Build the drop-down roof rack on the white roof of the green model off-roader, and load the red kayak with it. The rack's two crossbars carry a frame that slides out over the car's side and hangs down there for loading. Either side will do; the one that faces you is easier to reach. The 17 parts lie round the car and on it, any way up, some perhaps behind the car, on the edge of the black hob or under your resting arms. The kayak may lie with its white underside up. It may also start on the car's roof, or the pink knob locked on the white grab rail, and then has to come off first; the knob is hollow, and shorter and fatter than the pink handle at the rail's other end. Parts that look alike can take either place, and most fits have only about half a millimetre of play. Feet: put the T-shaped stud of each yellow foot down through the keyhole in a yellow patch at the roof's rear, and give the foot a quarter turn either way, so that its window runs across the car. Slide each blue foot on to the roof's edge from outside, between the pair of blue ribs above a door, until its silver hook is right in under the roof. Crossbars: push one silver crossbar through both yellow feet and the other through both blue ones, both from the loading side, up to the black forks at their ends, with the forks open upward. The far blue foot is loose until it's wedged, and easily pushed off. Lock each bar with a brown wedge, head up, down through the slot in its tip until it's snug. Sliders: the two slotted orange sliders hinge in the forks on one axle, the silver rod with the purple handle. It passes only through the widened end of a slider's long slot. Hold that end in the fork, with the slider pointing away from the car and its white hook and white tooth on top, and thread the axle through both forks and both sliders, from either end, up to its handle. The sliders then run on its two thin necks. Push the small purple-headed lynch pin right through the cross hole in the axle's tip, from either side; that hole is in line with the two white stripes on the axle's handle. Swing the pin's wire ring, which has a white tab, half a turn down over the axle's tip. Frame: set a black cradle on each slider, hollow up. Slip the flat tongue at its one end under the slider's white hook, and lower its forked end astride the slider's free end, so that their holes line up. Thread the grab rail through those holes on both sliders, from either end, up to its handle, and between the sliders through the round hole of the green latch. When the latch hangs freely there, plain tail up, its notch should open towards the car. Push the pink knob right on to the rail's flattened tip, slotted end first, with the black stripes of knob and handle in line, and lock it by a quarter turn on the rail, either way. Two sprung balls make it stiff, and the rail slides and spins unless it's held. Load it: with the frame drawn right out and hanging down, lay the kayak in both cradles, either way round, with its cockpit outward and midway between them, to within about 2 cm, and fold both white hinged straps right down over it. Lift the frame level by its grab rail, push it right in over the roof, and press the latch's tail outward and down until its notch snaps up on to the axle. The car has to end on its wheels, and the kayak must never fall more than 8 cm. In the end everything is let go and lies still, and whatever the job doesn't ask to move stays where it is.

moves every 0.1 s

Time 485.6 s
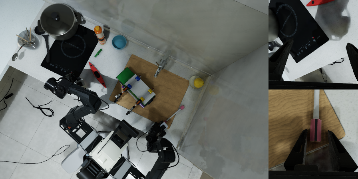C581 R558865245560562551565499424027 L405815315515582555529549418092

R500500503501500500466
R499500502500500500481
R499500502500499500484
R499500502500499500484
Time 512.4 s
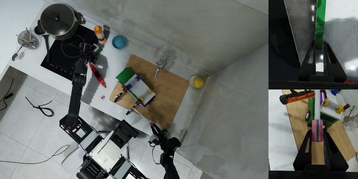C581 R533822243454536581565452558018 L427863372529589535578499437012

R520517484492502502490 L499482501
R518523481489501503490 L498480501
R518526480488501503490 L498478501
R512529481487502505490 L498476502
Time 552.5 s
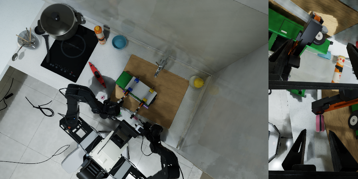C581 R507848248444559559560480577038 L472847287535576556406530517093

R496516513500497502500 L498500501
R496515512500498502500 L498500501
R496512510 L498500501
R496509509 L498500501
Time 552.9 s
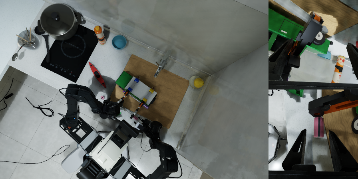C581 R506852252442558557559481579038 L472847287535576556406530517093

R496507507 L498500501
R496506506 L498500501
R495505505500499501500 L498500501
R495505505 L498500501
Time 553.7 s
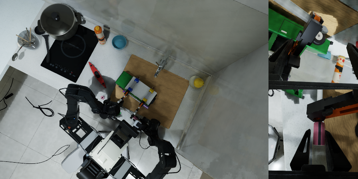C581 R503856255441558556558482580023 L472847287535576556406530517093

R500500501500501500477 L498500501
R499500500500500501483 L498500501
R500499500500500501483 L498500501
R500500500500500500483 L498500501
L498500501
L498500501
L498500501
L498500501
L499500501
L499500501
L498500501
L498500501
L498500501
L499500501
L498500501
L498500501
hold
R500498501500499499490 L499500501
R501496501500499498490 L498501501
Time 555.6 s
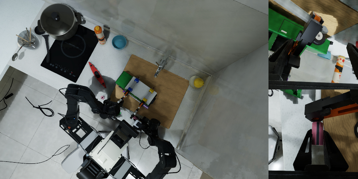C581 R504856255441558557558482579018 L472847287535576556406530517093

R501495501499499497490 L498501501
R501495501498499497490 L498500501
R501495501498498497490 L499500501
R501495501499498497490
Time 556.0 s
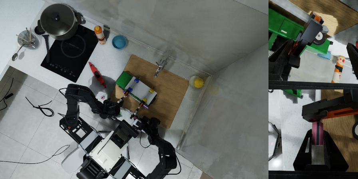C581 R504854256442561554556481581018 L472847287535576556406530517093

R501496501499499497490 L498500501
R501496500499499497490 L498500501
R500497500 L499501501
L498501501
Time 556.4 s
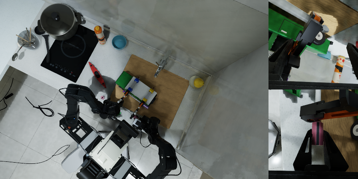C581 R504853256444563553555481581018 L472847287535576556406530517093

L498500501
hold
hold
hold
L499500501
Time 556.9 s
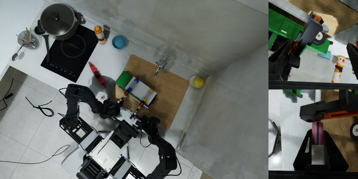C581 R504853256444564553555480581018 L472847287535576556406530517093

L498501501
L498500501
L499500501
L498501501
L498500501
L499500501
R502501498
R504501496499500501490 L498500501
R506500497 L499500501
R506500496 L498501501
R505500497 L498501502
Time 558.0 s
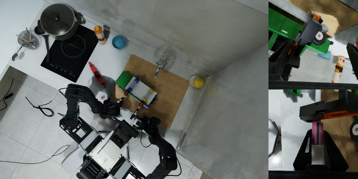C581 R505853256443563553554481582018 L472847286535576555406531517093

R504500497 L498501502
R504500498 L498501502
R504500498 L498501502
R504500498 L497501502
R504500498 L498501502
R503501499 L497501502
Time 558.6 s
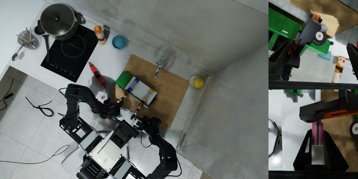C581 R505853255443563553554481582018 L472847286535576555406531517093

R503501499 L497501503
L498501502
L498501501
L498501501
L498501502
L498501501
L498501501
L498501501
L498501501
L498501501
L498501501
R501500500 L498501501
R502500499 L498501501
R503500498 L498501501
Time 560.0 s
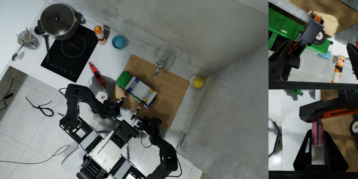C581 R506853255443563553555481582018 L472847287535576556406530517093

R504500497 L498501501
R503500498 L498501501
R502500499 L499501501
L498501501
L498501501
L498501501
L498501501
L498501501
L498501501
L498501501
L498501501
L498501501
L498501501
L498501501
R501500499 L498501501
R502500498 L498501501
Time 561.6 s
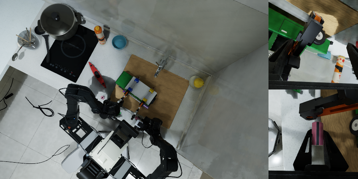C581 R507853254443563553555481582017 L472847287535576556406530517093

R503500497 L498501501
R503500498 L499501501
R502500499 L498501501
L498501501
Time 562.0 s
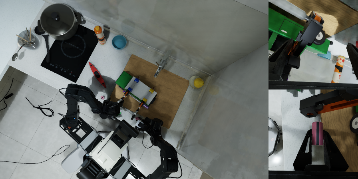C581 R508853253443563553555481582018 L472847287535576556406530517093

L498501501
L498501501
L498501501
L498501501
L498501501
L498501501
L498501501
L498501501
L498501501
L498501501
L498501501
R502500499 L498501501
R503500498 L498501501
R504500497 L498501501
R504500497 L498501501
R502500498 L498501501
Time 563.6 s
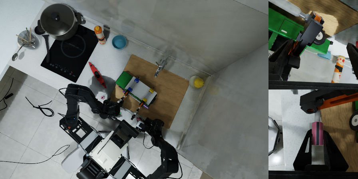C581 R510853252443563553555481582018 L472847287535576556406530517093

L498501501
L499501501
L499501501
L498501501
L499501501
L498501501
L498501501
L498501501
L498501501
L498501501
L498501501
L498501501
R504500498 L499501501
R507500496 L499501501
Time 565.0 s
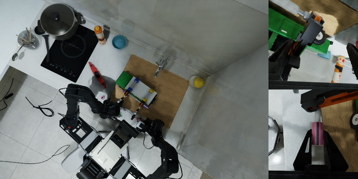C581 R511853252443563553555481582018 L472847287535576556406530517093

R510500495 L498501501
R511500496 L498501501
R511502497 L499501501
R511503499 L499501501
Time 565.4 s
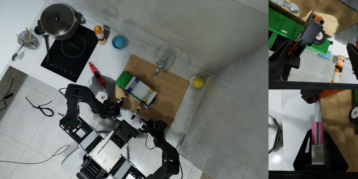C581 R514853250443563553555481582018 L472847287535576556406530517093

R510504499 L498501501
R509503499 L498501501
R508503500 L498501501
R507503500 L499501501
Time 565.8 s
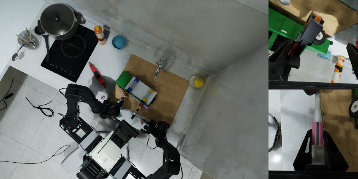C581 R518855249443564552555481582018 L472847287535576556406530517093

R507504500 L499501501
R508503500 L498501501
R505503501 L498501501
R502502502 L499501501
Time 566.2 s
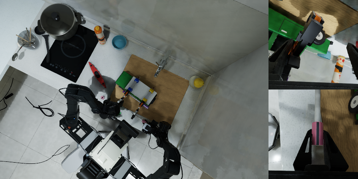C581 R520856249443564552555481582018 L472847287535576556406530517093

L499501501
L498501501
L498501501
L499501501
L498501501
L498501501
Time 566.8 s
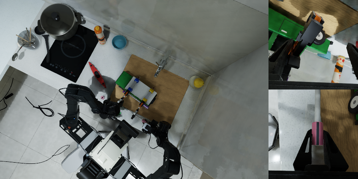C581 R520856249443563553555481582018 L472847287535576556406530517093

L498501501
L499501501
L499501501
L498501501
L498501501
L499501501
R509499493 L498501501
R518499486 L498501501
R528499482 L499501501
R531498479 L499501501
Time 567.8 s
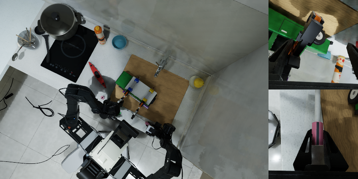C581 R525856245442563552554481582018 L472847287535576556406530517093

R533498479 L498501501
R532498481 L498501501
R521498488 L498501501
R518498491 L498501501
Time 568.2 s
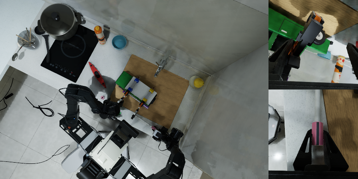C581 R537856237443564552555482582018 L472847287535576556406530517093

R516497490 L498501501
R518498490 L498501501
R515498492 L499501501
R509498496 L499501501
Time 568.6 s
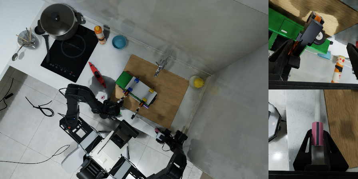C581 R542856234443563552554482582018 L472847287535576556406530517093

R507499497 L498501501
R506499496 L498501501
R507500496 L499501501
R507500496 L498501501
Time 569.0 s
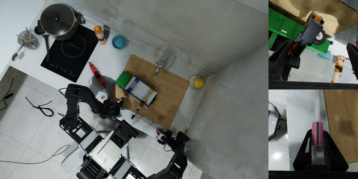C581 R544856232443563552554481582018 L472847287535576556406530517093

R507499496 L498501501
R511501495 L498501501
R513502495499503499490 L498501501
R514504495498504498490 L498501501
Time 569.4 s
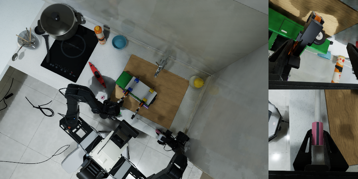C581 R543854232440562551552481583018 L472847287535576556406530517093

R514505495498504498490 L499501501
R514505496498504498490 L499501501
R514505496498504498490 L499501501
R514505496498504498490 L498501501
R514505496498504498490 L498501501
R514505496498504498490 L499501501
R514505496498504498490 L499501501
R514505496498504498490 L498501501
R514505496498504498490 L499501501
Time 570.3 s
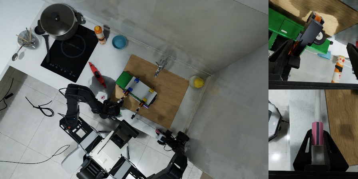C581 R543854232440562551551481584018 L472847287535576556406530517093

R514505496498504498490 L498501501
R514505496498504498490 L498501501
R514505496498504498490 L499501501
R510503497498504498490 L499501501
R506501499498503499490 L499501501
R506501498499502499490 L499501501
R503499499 L498501501
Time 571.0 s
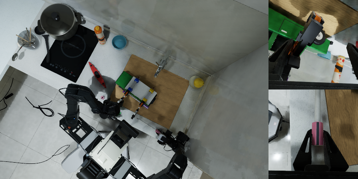C581 R543854232440562551552482583018 L472847287535576556406530517093

R501498501 L498501501
R499498501500500499490 L499501501
R496496503 L498501501
R494494503502498499490 L498501501
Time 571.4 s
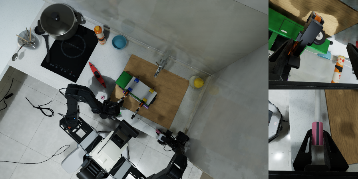C581 R544854232441563551553483583018 L472847287535576556406530517093

R491493504502497500490 L499501501
R491495503 L499501501
R492496502 L498501501
R494497502 L498501501
